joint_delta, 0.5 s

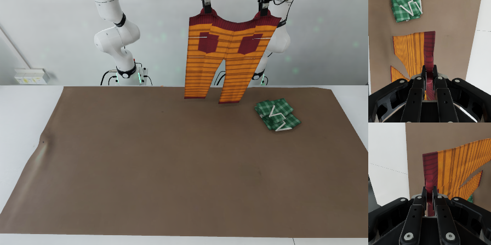R joints 34 -7 19 -76 -14 96 136, 382 30 559, 49 18 -85, -86 -6 -50, 12. L joints -29 -18 -11 -80 16 72 -127, 371 210 548, 29 16 -94, 95 9 31, 12. Camera 1052 -40 879, -59 0 -81, -1 100 1

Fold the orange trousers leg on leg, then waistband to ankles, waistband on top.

R499490503487499504501488 L500491498503508494512488
